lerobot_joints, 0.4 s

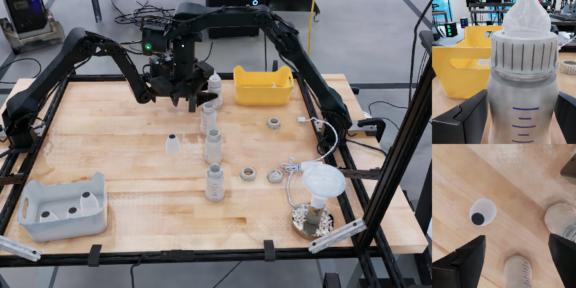R joints -4 128 124 -81 -1 47, 36 -14 149, -1 6 -100, 65 -76 -5, 49. L joints 28 144 73 63 25 4, 205 -106 59, 4 -99 -10, -100 -4 0, 46. Camera -873 -73 813, 74 -3 -68, -3 -100 1
{"right_j1.pos": -3.7, "right_j2.pos": 128.1, "right_j3.pos": 123.7, "right_j4.pos": -81.3, "right_j5.pos": -0.8, "right_j6.pos": 46.7, "right_grip.pos": 62, "left_j1.pos": 27.8, "left_j2.pos": 143.8, "left_j3.pos": 73.4, "left_j4.pos": 63.1, "left_j5.pos": 24.8, "left_j6.pos": 4.3, "left_grip.pos": 58}

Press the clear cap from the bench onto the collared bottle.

{"right_j1.pos": 2.0, "right_j2.pos": 131.8, "right_j3.pos": 115.4, "right_j4.pos": -67.7, "right_j5.pos": -0.5, "right_j6.pos": 37.6, "right_grip.pos": 63, "left_j1.pos": 27.8, "left_j2.pos": 143.8, "left_j3.pos": 73.4, "left_j4.pos": 63.1, "left_j5.pos": 24.8, "left_j6.pos": 4.3, "left_grip.pos": 1}
